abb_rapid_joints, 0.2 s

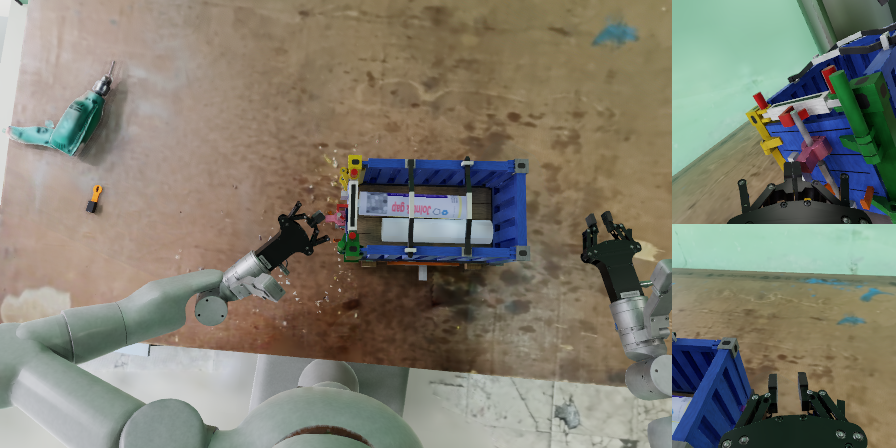R joints 36 116 -64 -120 96 -16 9, 442 -386 258, 92 30 -26, 30 -95 -2, 20. L joints -51 67 104 -118 -20 -26 37, 388 85 159, 74 -67 9, -59 -70 -41, 0. Camera 265 32 1150, 12 2 -99, 16 -99 0
T_ROB_R: MoveAbsJ [36.5,115.7,-64.4,-120.2,95.9,-16.1,9.5], vmax, fine, tool0;
T_ROB_R: g_MoveTo 20.0;
T_ROB_L: MoveAbsJ [-51.4,67.4,104.4,-118.1,-20.3,-26.1,37.4], vmax, fine, tool0;
T_ROB_L: g_MoveTo 0.0;

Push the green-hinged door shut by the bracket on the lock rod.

T_ROB_R: g_MoveTo 19.6;
T_ROB_L: MoveAbsJ [-51.1,67.2,104.4,-118.0,-20.4,-25.9,37.4], vmax, fine, tool0;
